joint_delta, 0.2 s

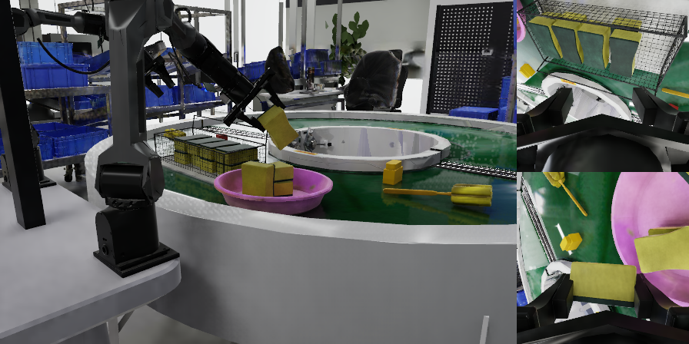R joints 31 100 -75 -50 58 -2, 409 -204 191, 63 -40 -67, -57 35 -74, 53. L joints -3 86 -74 -24 54 4, 374 214 235, 50 -35 -79, 7 93 -37, 68. Camera -315 -960 327, 65 72 -25, 74 -67 0

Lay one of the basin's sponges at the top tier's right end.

R583533475436506811483 L505495507500500502501
